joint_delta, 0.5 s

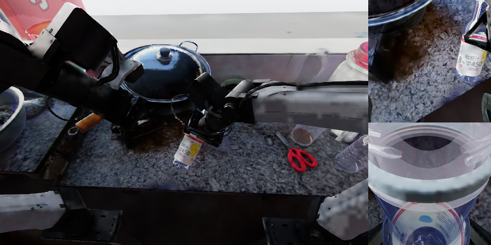R joints 52 92 67 -38 3 66, 244 -11 133, 32 33 -89, -18 -90 -40, 64. L joints -43 64 78 -72 -7 -14, 200 151 282, 46 -27 -84, -47 -88 3, 98. Camera -79 0 566, 65 5 -75, 5 -100 -3

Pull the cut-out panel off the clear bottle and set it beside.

R428556518439386551493 L380520387662449452500
